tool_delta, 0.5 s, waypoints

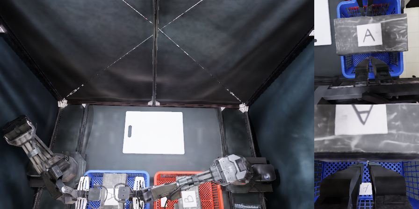R -109 1115 81, -56 83 0, 1 0 100, 0. L -263 1110 79, 46 89 0, 0 1 -100, 0. Camera 1255, 2 89 46, 100 -3 0

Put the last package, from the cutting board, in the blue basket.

R511504413501501500551 L497493417500500501553
